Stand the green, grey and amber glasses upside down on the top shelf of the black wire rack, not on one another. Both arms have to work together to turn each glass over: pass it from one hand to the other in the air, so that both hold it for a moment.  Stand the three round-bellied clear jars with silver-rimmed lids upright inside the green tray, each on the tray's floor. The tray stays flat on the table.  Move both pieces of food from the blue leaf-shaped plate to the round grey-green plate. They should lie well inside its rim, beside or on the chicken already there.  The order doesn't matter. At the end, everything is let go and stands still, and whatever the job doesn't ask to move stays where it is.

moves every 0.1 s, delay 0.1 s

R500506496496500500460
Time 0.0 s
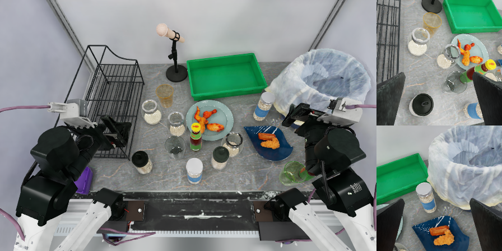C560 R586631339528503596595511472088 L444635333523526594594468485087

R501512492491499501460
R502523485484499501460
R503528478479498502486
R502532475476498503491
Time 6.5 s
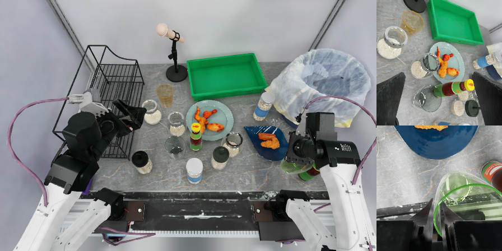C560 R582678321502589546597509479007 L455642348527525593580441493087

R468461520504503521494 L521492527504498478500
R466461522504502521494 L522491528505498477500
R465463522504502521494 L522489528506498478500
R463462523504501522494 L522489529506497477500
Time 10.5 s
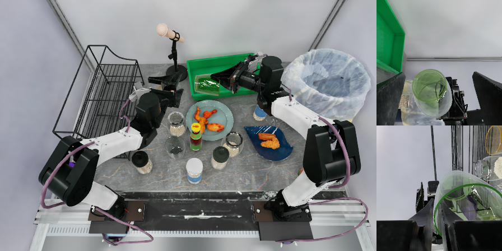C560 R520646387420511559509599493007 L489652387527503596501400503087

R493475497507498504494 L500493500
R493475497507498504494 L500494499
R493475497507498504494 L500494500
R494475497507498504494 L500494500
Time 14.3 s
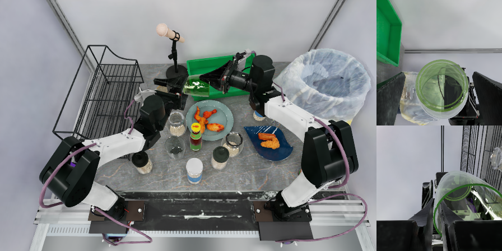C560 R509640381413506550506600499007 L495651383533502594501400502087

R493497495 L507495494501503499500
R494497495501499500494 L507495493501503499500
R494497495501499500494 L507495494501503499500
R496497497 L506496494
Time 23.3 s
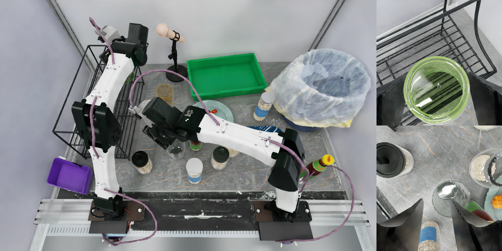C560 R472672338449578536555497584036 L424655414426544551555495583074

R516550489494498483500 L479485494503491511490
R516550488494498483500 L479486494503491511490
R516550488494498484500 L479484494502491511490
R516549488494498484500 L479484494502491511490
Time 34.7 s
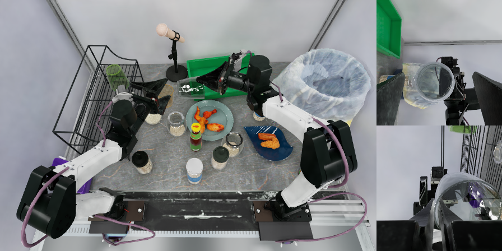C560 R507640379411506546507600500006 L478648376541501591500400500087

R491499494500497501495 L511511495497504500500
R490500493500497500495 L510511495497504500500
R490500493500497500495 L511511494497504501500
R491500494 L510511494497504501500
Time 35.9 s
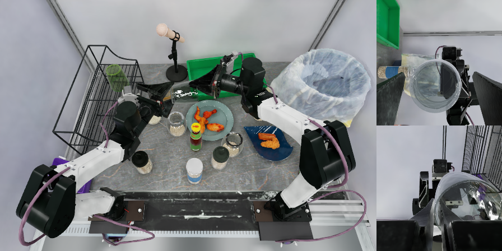C560 R500640374408505539506600501006 L484648373547501588500400501087

R491500494 L510511493497504501500
R491500494 L510511493497504501500
R493500496 L508511495497504501500
R495500499 L505511496497503501500
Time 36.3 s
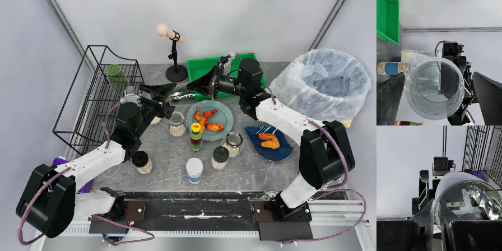C560 R498640372407505537506600501006 L486648371549501587500400501087

R498500501 L504511497497502501500
R499500502 L504511497497502501500
R499500502 L503511497497502501460
R499500502 L503511498497502501460
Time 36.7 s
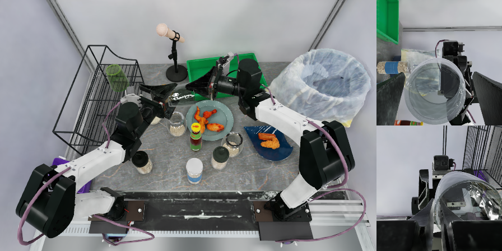C560 R497640371407505536506600501006 L486648371549501587500400501082

R499500502 L503511498497502501460
R499501502 L503509498498502500460
R499501502 L504509498498502500460
R499501501 L504509497498502500460
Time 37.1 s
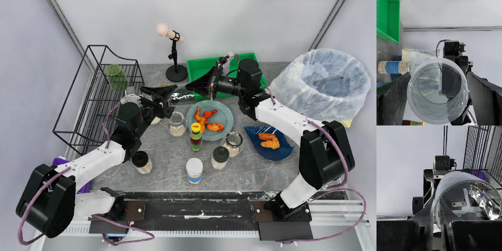C560 R497639371407505536506600501006 L486649371549502587500400501072

L504509498498502501490
L503509498498502501490
L504509498498502500490
L504509498498502500490
L503509498498502501490
L503509498498502501490
L503509498498502500490
L504509498498502500490
L504509498498502501490
L504509498498502501490
L503509498498502501490
L503509498498502501490
L504509498498502501490
L504509498498502500490
L504509498498502501490
L504509498498502501490
L503509498498502501490
L503509498498502501490
L504509498498502501490
L504509498498502501490
L504508498498502501490
L504509498498502501490
L504509498498502501490
L504509498498502501490
L504509498498502501490
R499501501500499500540 L504509498498502501490
R499501501500499500540 L503508498498502500490
R500501501500499500536 L503507498
R503506502498500499505 L502498499
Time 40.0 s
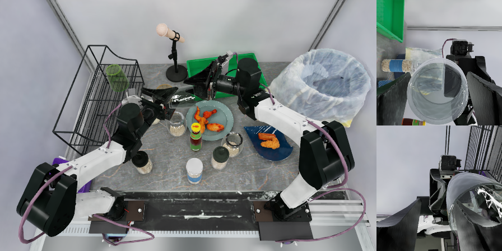C560 R496638371407504536505600502044 L486652371550504587501400504072

R503506502 L502496498
R503506502 L502496498
R503506502 L502496498
R503506502 L502496498
R509507508498502499500 L495495503502499499490
R515507513498504499500 L488495508502497499490
R525507520498507499500 L477495514502494499490
R533507526498509499500 L468494519502491499490
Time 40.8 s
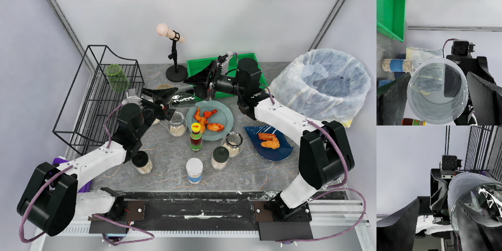C560 R497638371407504536505600502047 L486652371549505587501400505072

R536509520504504496500 L466493519498489505490
R532512509509498493500 L470491515495490510490
R526515493515491490500 L475487510491490515490
R522517482517487488500 L474474509492490517490
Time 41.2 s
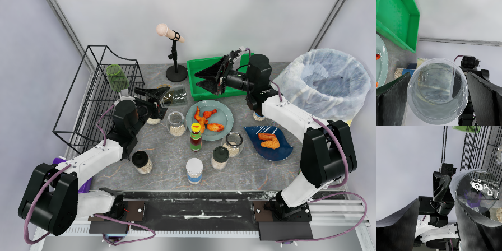C560 R506639378410504543508599508047 L478658376542516590507401514072

R522518475519485486500 L470469509492488519490
R524518471520484486500 L465475508490487521490
R526516467521484486500 L461483508487486523490
R527515465522484486500 L459486506485486524490
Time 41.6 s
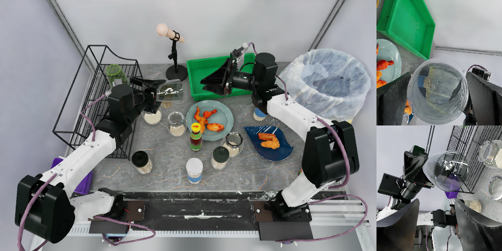C560 R511643375407508535519594528047 L472651379532530590522405524072

R527516463522484487538 L458485506485486524490
R527520463521484487538 L457486506484486525490
R527523463520484487527 L456487505483486525490
R527525463519484488500 L454487503482486526490
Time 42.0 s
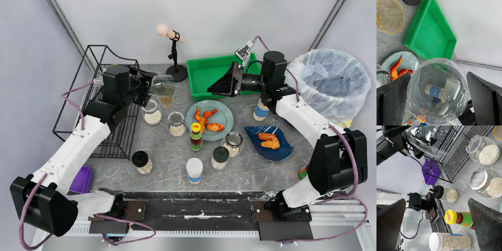C560 R518645369405513527526580554085 L464646381516547587538416539072

R526525462518483488500 L451485501483486525490
R526523462519483489500 L449485499483486526490
R525521462519483490500 L445488496483486526490
R525518462520482491500 L443491495482486526490
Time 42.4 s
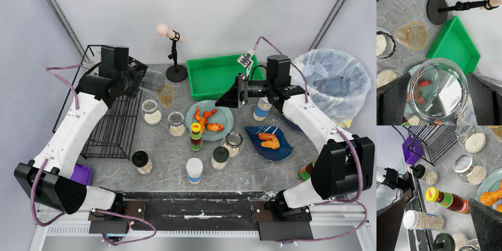C560 R524652362404522519529562573085 L455642385496561579550433555072

R523517462520482492500 L441496492482486526490
R521517462520482493500 L439498491482486527490
R519520462519481494500 L439501489482486527490
R519522463518481495500 L439501489482487528490
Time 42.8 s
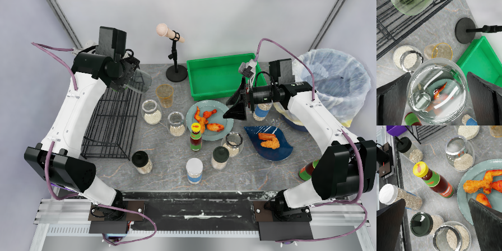C560 R530658357406531512524539589085 L443642386475570567556454569072

R518522465518482496500 L441502488483487528490
R518526467517482496500 L442501488483487528490
R517531468515483495500 L444500487483487528490
R516536468512484495500 L448498488484487527490
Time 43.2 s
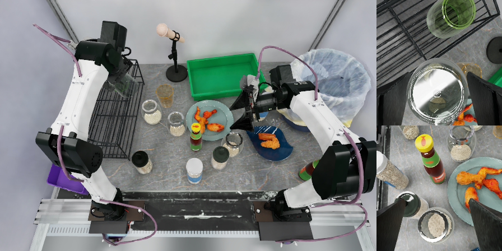C560 R534663351407537504509512599085 L431646387455573552556478580072

R514534471506488496500 L455495487487489523490
R510533474500491498500 L465497485491491519490
R507529479496495499500 L471496485494493515490
R505527480493497500500 L475496486497494513490
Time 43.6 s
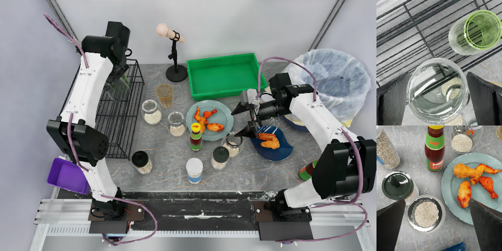C560 R537670348410543499497494600085 L424650387442571540553495585072

R504524481491498501500 L478498487497495511490
R503520484491499502500 L479497489498495510490
R503519485491500502500 L481491492501495509490
R503518484491500502500 L480489493502495510490
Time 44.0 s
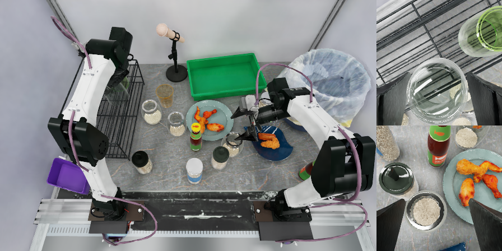C560 R538675347411545497493492599085 L422654386439570536552502585072

R503518484491500502500 L480490493502495510490
R503517484490500502500 L481490493502495509490
R502514484490501502500 L481487493503495509490
R502512484489501502500 L482484493503496508490
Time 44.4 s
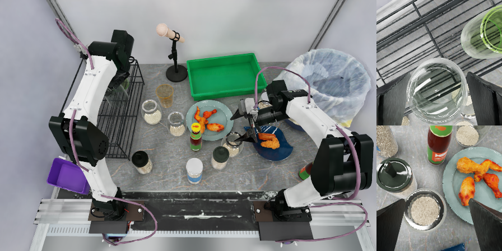C560 R538678347411545497492490599085 L422656386437570535552504585072

R502509483489502503500 L482483493503496508490
R502508483488502503500 L482481492503496508490
R502508482488502503500 L482481492503496508490
R502507482488502503500 L482481492503496508490
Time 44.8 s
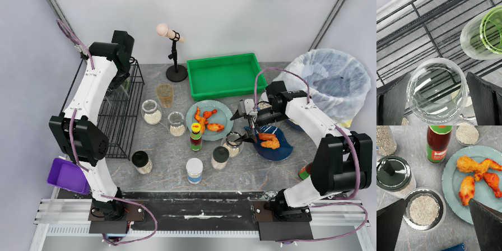C560 R538679348411546497492489599085 L422657386437570535552504585072

R502507482488502503500 L482481491503496508490
R502506482488502503500 L482481491503496508490
R502506482488502503500 L482481491503496508490
R502506482488501503500 L482480491503496508490
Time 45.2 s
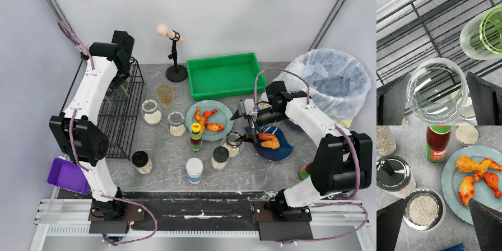C560 R538679348411546498492489599085 L422657386437570535552504585072

R502506482488501503500 L482480491503496508490
R502506482487502503500 L482480491503496508490
R502506481487502503500 L482480491503496508490
R502506481487502503500 L482480491503496508490
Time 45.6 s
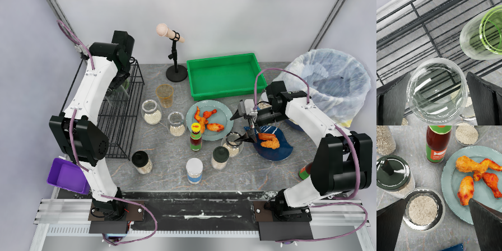C560 R538679348411546498491488599085 L422657386437570535552504585072

R502506482487502503500 L482480490503496508490
R502506482487502503500 L482480490503496508490
R502506482487502503500 L483481491502496507490
R502506481487502503500 L485482491502496507490
R502506482487502503500 L486483492502497506490
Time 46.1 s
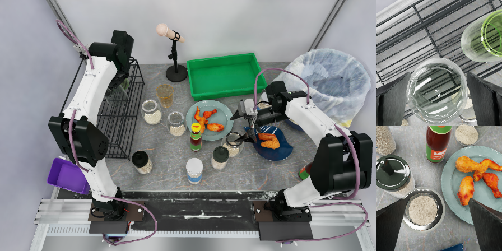C560 R538679348411546498491489599085 L421657386436568535551504586072

R502505482488502503500 L486483492502497506490
R501503484488501503500 L486483492502497506490
R501503484489501503500 L486483492502497506490
R501503484489501503500 L486484492502497506490
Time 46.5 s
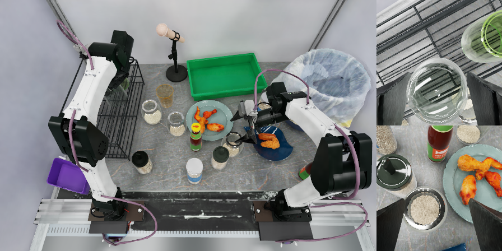C560 R538680347411546497492490599085 L421656386436568535551504586072

R501502485489501503500 L486484492502497506490
R501502485489501503500 L486484492502497506490
R501502485490501503500 L486483492502497506490
R500501486490502503500 L487484492502497506490
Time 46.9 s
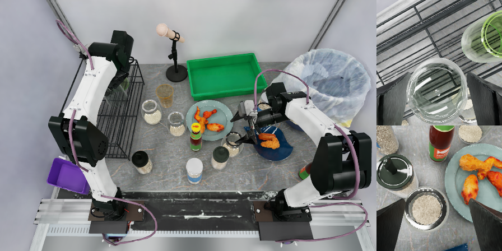C560 R538680347411546497492491599085 L420656386436568535551504586072

R500501486490502503500 L488485492502497506490
R500501486491501503500 L490486493501498505490
R500501486491501503500 L491488493501498504490
R500501486491501503500 L491488493501498504490
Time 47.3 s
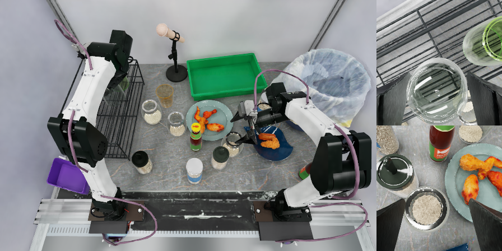C560 R538680347411546496492492599085 L419655386434567535550504587072

R500501486491501503500 L492489493501498504490
R499512484489502503500 L487496491501497505490
R497524482488502504500 L483504489502497505490
R496532484488502504500 L482512489502497505490
R495532490491502504500 L484514494504497505490
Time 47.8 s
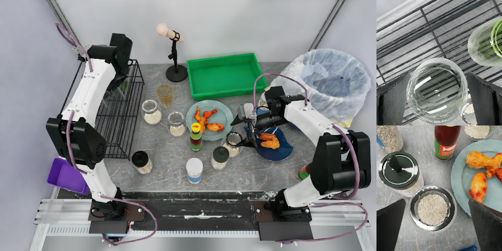C560 R539685344411546495492496600085 L418658384433567533549506587072

R495526496494502505500 L489509501505498505490
R496521497496501505500 L492506504505499504490
R496511497497501505500 L493503504505499504490
R496504496497501505500 L493501502505499504490
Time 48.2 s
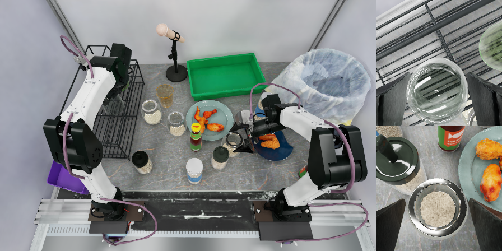C560 R539694343411546494493500600085 L416665383433566533548506587072

R496499495496501505500 L494499500503499503490
R496498493495501505500 L494499499501499503490
R496497492495501505500 L495498499500499503517
R496497492495501505500 L495499499500499503517
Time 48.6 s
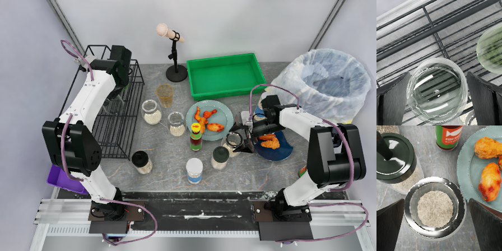C560 R539695344411546495494498600085 L416665383432564535548503588072

R496497492495501505500 L495498498499499503516
R497497493495501504500 L495499498499499503500
R497497492495501504500 L495499497498499503500
R497497492495501504500 L495499497498499502500
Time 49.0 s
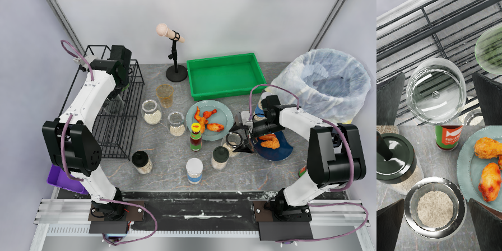C560 R539695344411546495494499600085 L416665384432564536548502588087

R497497492495501504500 L495499497498499502500
R497497493495501504500 L495490497498499502500
R497497492495500504500 L495481497498499502500
R497497493496500504500 L495466497498499502500
R497497493496500504500 L495457496497499503500
R497497494496500504500 L495467493495499503500
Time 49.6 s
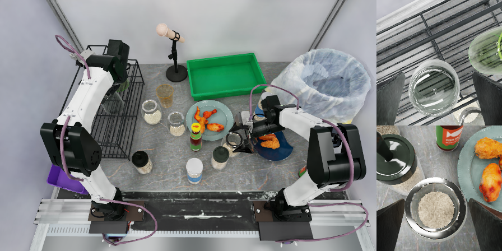C560 R538695344411545495494499600085 L416657385432563539548498588087

R497498494496500504500 L495473491491500504500
R498498494496500503500 L495476489489502504500
R498498494496500503500 L496480491489502504500
R498498494496500503500 L503478493489510505500
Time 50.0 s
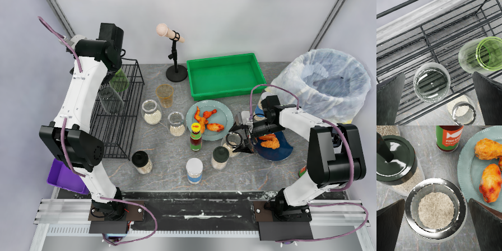C560 R538695344411545495494499600085 L416644386433561541549495587087

R498498494496500503500 L510478495489517506500
R498498494496500503500 L524483503488523506500
R498498494496500503500 L535487509489527504500
R498498494496500503500 L533497509489522503500
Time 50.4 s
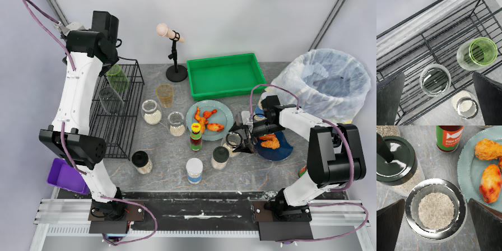C560 R538695343410544495494499600085 L418634385435559548559499581087

R499500494496500502500 L536508511488522502500
R500501495497500501500 L538513514489521501500
R500501496 L536514513490519501500
R500501496 L540514515491520500460
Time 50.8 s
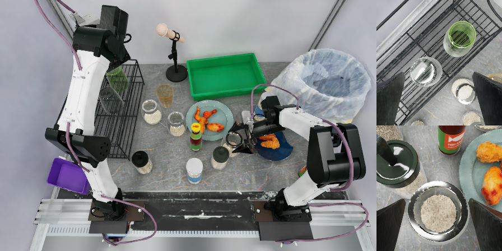C560 R538694343410542494494501600085 L427632388444561557574505567087

R500501497 L544515517492521499460
R500501497 L541514518493520498460
R500501497 L543518519493521498487
R500501497 L545521520493521498492
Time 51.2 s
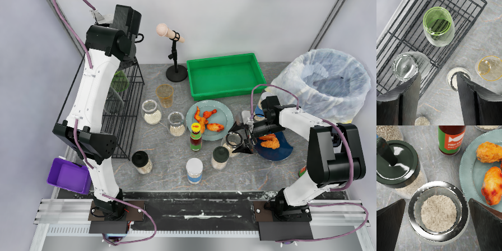C560 R538694343410542494494501600085 L438635391455564562585509553041

R500501497 L543521520494520498500
R501501497 L546524521494520497500
R501501497 L546527522494521497500
R500501497 L544526521495520497500
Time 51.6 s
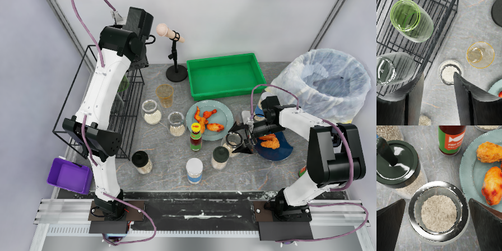C560 R537694343409542494494501600085 L449640395466568565592511537037

R500501497 L544529521494521496500
R500501498 L543534520493522497500
L540537518492520497500
L539543518491521498500
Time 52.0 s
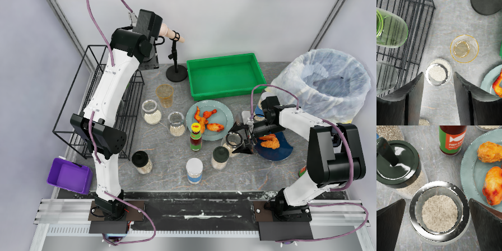C560 R538694342409542494494502600085 L459646399479572567598510520037

R500501498 L540546518490522498500
R500501498 L536544516491521498500
L536546516490522498500
L536547515490523498500
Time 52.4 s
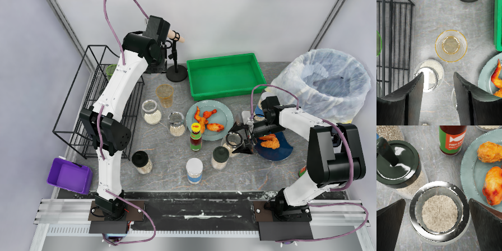C560 R537694342409542494494502600085 L467656403490577563599510502037

L533542514491521498500
L532543513491521498500
L530538512492521498500
L528533512494520497500
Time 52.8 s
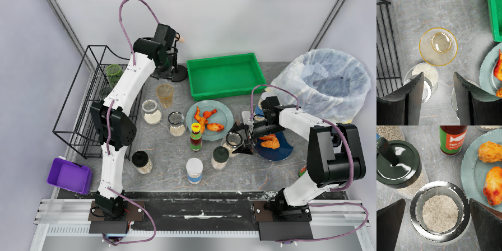C560 R537694342409542494494502600085 L473669406500583555598511485037

L523529509495517497500
L518526506497513497500
L514523505498509497500
L512523503498507497500
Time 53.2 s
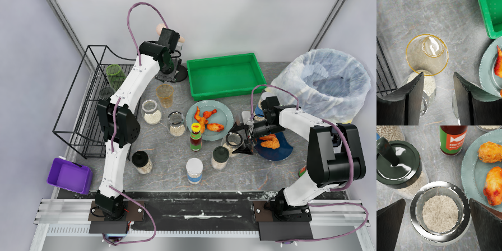C560 R537694342409542493494502600085 L477676408507586551595510472037

L511518502498506497500
L511514503499505497500
L510512502499505497500
L509514501499505497500
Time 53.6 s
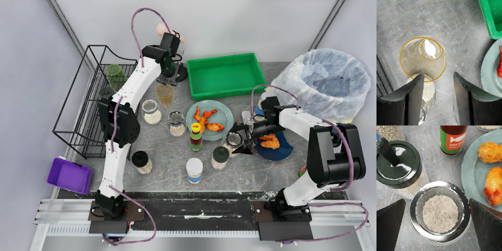C560 R537694342409542493494502600085 L478681408508586550595509469037

L509515500498505497500
L509510500499504497500
L509503501500504497500
L509502501500503497500
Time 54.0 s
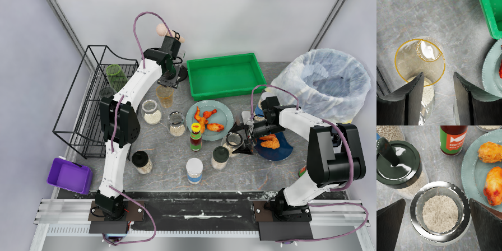C560 R537694342409542493494502600085 L478684408509587549594509467037

L508502499499503497500
L508503499499503497500
L508502499499503497500
L508502499499503497500
L508502499499503497500
L508502499499503497500
L507502499499503497500
L506502499499503498500
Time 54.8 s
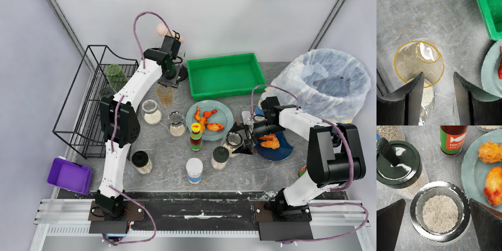C560 R537694342409542493494502600085 L479684408510587549594508466037

L505503500
L504502500
L503502500
L502502500
